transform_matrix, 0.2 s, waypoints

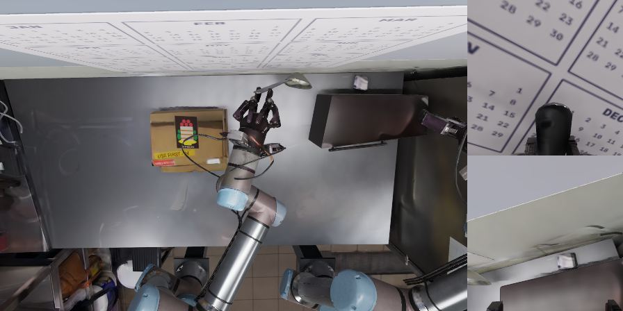R 762 -402 481, 30 11 -95, -22 -96 -18, 87. L 820 14 393, 89 -30 -34, -10 -87 49, 28. Camera 815 102 1200, -20 0 -98, 0 -100 0
right matrix: 0.927 -0.219 0.304 0.762 -0.263 -0.958 0.111 -0.402 0.267 -0.183 -0.946 0.481; gripper: 0.087
left matrix: 0.436 -0.104 0.894 0.820 0.403 -0.866 -0.298 0.014 0.805 0.490 -0.336 0.393; gripper: 0.028

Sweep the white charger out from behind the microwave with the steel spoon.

right matrix: 0.927 -0.218 0.304 0.760 -0.262 -0.959 0.111 -0.402 0.267 -0.183 -0.946 0.481
left matrix: 0.443 -0.105 0.890 0.827 0.411 -0.859 -0.306 0.000 0.797 0.502 -0.337 0.387; gripper: 0.000
